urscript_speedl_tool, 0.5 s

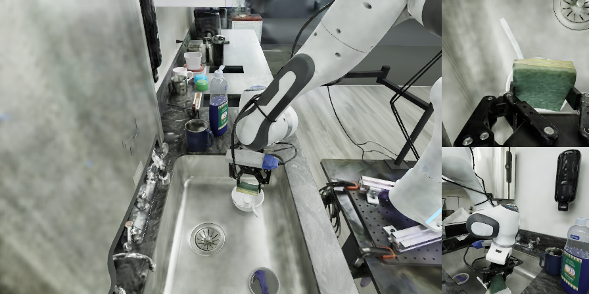R 97 631 566, 0 98 -21, -95 7 31, 71. Camera 736, 0 62 78, 100 0 0

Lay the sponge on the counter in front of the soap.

speedl(in_tool([-0.013, 0.001, -0.040, -0.01, -0.07, -0.01]), a=5)
rq_move(166)
